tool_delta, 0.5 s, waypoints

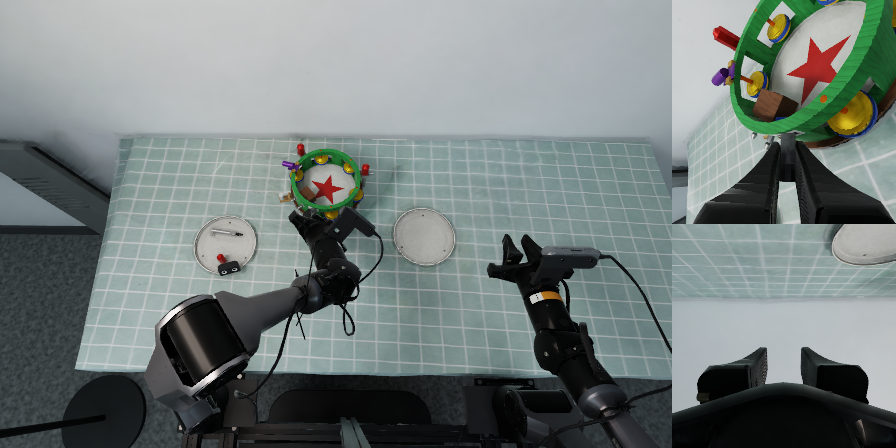R 351 680 249, 2 39 92, -100 0 2, 29. L -53 736 328, -27 56 78, 67 70 -26, 10. Camera 851, 0 92 39, 100 0 0

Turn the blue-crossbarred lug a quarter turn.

R500500500499500500501 L501500499501501501520
